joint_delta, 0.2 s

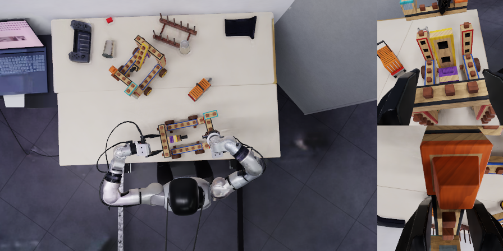R joints -125 -79 91 -13 4 -51 75, 256 -132 222, 32 3 -95, -16 99 -3, 31. L joints -45 107 -28 -16 -81 3 -65, 229 106 267, 12 -92 -38, -98 -6 -16, 62. Camera 240 -24 1505, 5 -1 -100, -9 -100 0

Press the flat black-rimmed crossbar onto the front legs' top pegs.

R469565497390542701512469 L376392547510527772496501
